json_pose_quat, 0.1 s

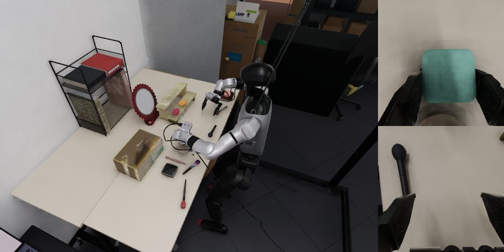R 259 -129 70, 19 68 -70, 96 -28 -1, 77. L 303 99 22, -3 -58 -82, -100 1 3, 53. Camera -14 859 974, 26 -65 -71, -93 -37 0
{"right": {"position": [0.259, -0.129, 0.070], "rotation": [0.235, -0.741, -0.551, -0.305], "gripper": 0.077}, "left": {"position": [0.303, 0.099, 0.022], "rotation": [0.224, 0.673, -0.675, 0.204], "gripper": 0.053}}

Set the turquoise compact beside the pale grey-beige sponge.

{"right": {"rotation": [0.235, -0.740, -0.551, -0.306], "gripper": 0.078}, "left": {"position": [0.307, 0.097, 0.017], "rotation": [0.222, 0.671, -0.675, 0.212], "gripper": 0.034}}
